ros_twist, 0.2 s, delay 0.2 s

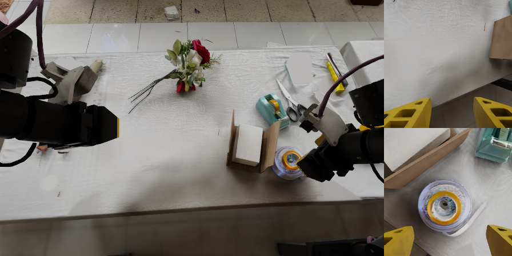R 220 -213 105, 26 21 -94, 63 -77 0, 67. L 247 214 193, 22 -49 -84, -11 -87 48, 38. Camera 71 76 556, 44 -5 -90, -6 -100 3

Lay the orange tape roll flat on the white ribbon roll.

right_twist: {linear: {x: 0.001, y: -0.007, z: 0.011}, angular: {x: 0.00, y: 0.00, z: 0.01}}
right_gripper: {position: 0.068}
left_twist: {linear: {x: 0.000, y: 0.000, z: 0.000}, angular: {x: 0.00, y: 0.00, z: 0.00}}
left_gripper: {position: 0.039}
